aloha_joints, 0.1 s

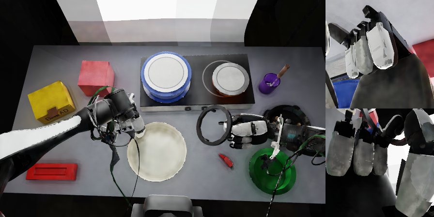R joints -70 -61 82 -42 68 108, 344 -169 210, 27 68 69, -31 -61 73, 8, tips 44 88 63, 46 54 69, 26 75 5, 39 74 -10, 51 73 -28. L joints 20 -77 72 26 66 -20, 373 103 52, -39 -59 -70, 58 43 -69, 2, tips 21 -85 73, 20 -55 74, 18 -73 13, 35 -73 3, 51 -72 -7. Camera 150 -8 870, 36 4 -93, 2 -100 -4
[0.343, -1.342, 1.256, 0.455, 1.160, -0.357, 0.02, 0.021, -0.085, 0.073, 0.020, -0.055, 0.074, 0.018, -0.073, 0.013, 0.035, -0.073, 0.003, 0.051, -0.072, -0.007, -1.229, -1.059, 1.436, -0.729, 1.188, 1.881, 0.08, 0.044, 0.088, 0.063, 0.046, 0.054, 0.069, 0.026, 0.075, 0.005, 0.039, 0.074, -0.010, 0.051, 0.073, -0.028]

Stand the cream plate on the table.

[0.406, -1.390, 1.315, 0.457, 1.106, -0.354, 0.00, 0.021, -0.085, 0.073, 0.020, -0.055, 0.074, 0.018, -0.073, 0.013, 0.035, -0.073, 0.003, 0.051, -0.072, -0.007, -1.229, -1.059, 1.436, -0.729, 1.188, 1.881, 0.00, 0.044, 0.089, 0.063, 0.046, 0.054, 0.069, 0.026, 0.075, 0.005, 0.039, 0.074, -0.010, 0.051, 0.073, -0.028]
